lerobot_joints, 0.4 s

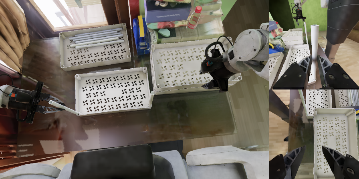R joints -92 45 71 -120 55 0 50, 287 -307 229, 1 26 -97, 100 -2 0, 47. L joints -61 -21 99 -99 -74 -40 -77, 247 231 228, -25 -88 -40, -96 27 0, 12. Camera 96 -49 892, 27 1 -96, -11 -99 -4
{"right_j1.pos": -92.1, "right_j2.pos": 44.9, "right_j3.pos": 71.0, "right_j4.pos": -120.4, "right_j5.pos": 55.0, "right_j6.pos": 0.4, "right_j7.pos": 49.8, "right_grip.pos": 60, "left_j1.pos": -61.4, "left_j2.pos": -21.4, "left_j3.pos": 98.7, "left_j4.pos": -99.3, "left_j5.pos": -73.8, "left_j6.pos": -39.6, "left_j7.pos": -76.6, "left_grip.pos": 15}

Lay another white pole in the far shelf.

{"right_j1.pos": -92.1, "right_j2.pos": 44.9, "right_j3.pos": 71.0, "right_j4.pos": -120.4, "right_j5.pos": 55.0, "right_j6.pos": 0.4, "right_j7.pos": 49.8, "right_grip.pos": 61, "left_j1.pos": -66.3, "left_j2.pos": -22.3, "left_j3.pos": 102.0, "left_j4.pos": -100.5, "left_j5.pos": -75.2, "left_j6.pos": -39.0, "left_j7.pos": -77.5, "left_grip.pos": 0}
